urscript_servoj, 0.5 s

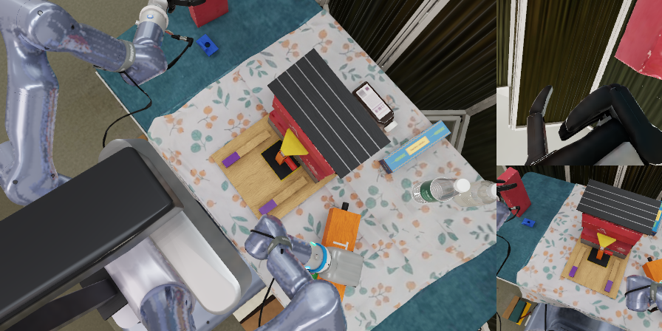R joints 79 -87 17 -96 54 98 -28, 384 -288 99, 30 26 -92, 59 -81 -3, 76, tips -36 49 130, -36 140 138, -33 84 80, -50 84 71, -68 90 65. L joints -78 -49 9 -105 136 -62 147, 499 446 279, 99 -15 3, 15 95 -27, 68, tips 47 47 130, 50 133 139, 39 83 80, 54 85 69, 70 91 59. Camera 247 -77 1108, 10 12 -99, 78 -62 0
servoj([1.3741, -1.5131, 0.2923, -1.6753, 0.9414, 1.7065, -0.4952]) # right
rq_move(60) # right
set_thumb([-0.036, 0.049, 0.130]) # right
set_index([-0.036, 0.140, 0.138]) # right
set_middle([-0.033, 0.084, 0.080]) # right
set_ring([-0.050, 0.084, 0.071]) # right
set_little([-0.068, 0.090, 0.065]) # right
servoj([-1.3686, -0.8630, 0.1647, -1.8343, 2.3823, -1.0807, 2.5570]) # left
rq_move(79) # left
set_thumb([0.047, 0.047, 0.130]) # left
set_index([0.050, 0.133, 0.139]) # left
set_middle([0.039, 0.083, 0.080]) # left
set_ring([0.054, 0.085, 0.069]) # left
set_little([0.070, 0.091, 0.059]) # left

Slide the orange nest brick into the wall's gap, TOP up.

servoj([1.4604, -1.3529, 0.4367, -1.9442, 1.0078, 1.7627, -0.6006]) # right
rq_move(178) # right
servoj([-1.4669, -0.7075, 0.0794, -2.0046, 2.1250, -0.9695, 2.6515]) # left
rq_move(58) # left
set_thumb([0.047, 0.048, 0.130]) # left
set_index([0.050, 0.132, 0.139]) # left
